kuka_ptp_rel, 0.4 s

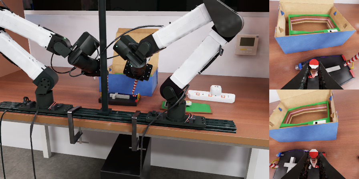R joints 75 54 22 -22 51 62, 181 -78 123, 85 17 -51, 4 -97 -25, 11. L joints -74 45 18 -14 -43 -40, 175 64 127, 81 -33 -48, -31 -94 13, 12. Camera -749 -257 367, 93 19 -31, 20 -98 1

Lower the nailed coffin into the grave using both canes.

R: PTP_REL {A1 -0.06, A2 0.15, A3 -0.20, A4 0.38, A5 -0.04, A6 -0.08}
R: GRIP(0.0)
L: PTP_REL {A1 -0.26, A2 0.18, A3 -0.26, A4 0.30, A5 -0.29, A6 -0.34}
L: GRIP(0.0)
